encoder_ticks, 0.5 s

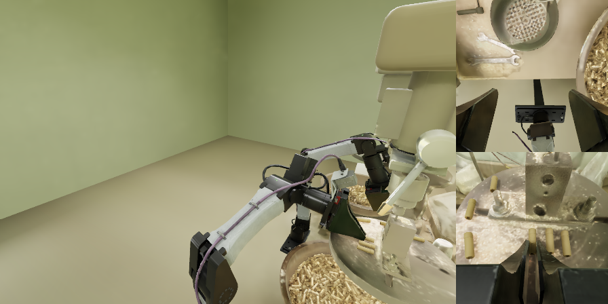R joints 75 88 107 -44 69 22, 233 -29 435, 99 8 -15, 8 -100 3, 8. L joints 11 85 111 -88 6 9, 271 362 320, 48 -1 -88, 1 -100 2, 87. Camera 215 -546 799, -55 75 -36, 80 59 0
2907,3045,3260,1546,2836,2297,8,2175,3016,3309,1048,2113,2146,87

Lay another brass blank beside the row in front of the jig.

2906,3038,3255,1555,2837,2305,0,2175,3016,3309,1048,2113,2146,87
